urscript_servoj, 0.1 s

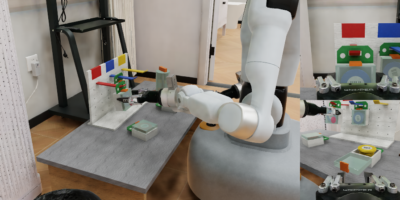R joints -76 26 -39 106 25 33 30, 280 -152 299, 81 51 -29, 54 -84 0, 40. L joints 63 -58 16 -103 -28 -4 -46, 546 132 407, 99 -1 -13, -1 -100 0, 76. Camera -23 1165 877, 36 -85 -38, -92 -39 0
servoj([-1.3252, 0.4514, -0.6758, 1.8491, 0.4368, 0.5810, 0.5300]) # right
rq_move(155) # right
servoj([1.0924, -1.0053, 0.2872, -1.7911, -0.4955, -0.0730, -0.8051]) # left
rq_move(64) # left

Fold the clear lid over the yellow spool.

servoj([-1.3086, 0.5003, -0.6763, 1.7878, 0.4429, 0.5860, 0.5061]) # right
rq_move(255) # right
servoj([1.1091, -0.9930, 0.2883, -1.8159, -0.4887, -0.0707, -0.8179]) # left
rq_move(99) # left
